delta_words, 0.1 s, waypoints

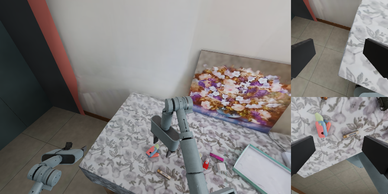R 87 666 363, 0 100 0, 62 0 -79, 88. L -397 760 408, 0 73 69, 100 0 -1, 88. Base. Head 0 41. Camera 869, 0 66 75, 100 0 0

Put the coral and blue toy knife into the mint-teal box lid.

R right 0 tipaway 0 L right 1 up 1 away 1 tipaway 0 close 1 B507504503
